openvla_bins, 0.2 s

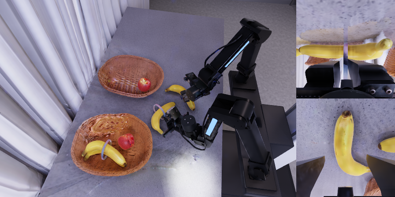R 224 -11 1077, -16 23 96, -93 30 -23, 71. L 87 97 1035, -62 -32 72, -74 56 -38, 9. Camera 958, 0 -56 -83

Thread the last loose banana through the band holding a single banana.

128 128 128 128 128 128 221 128 128 128 128 128 128 0
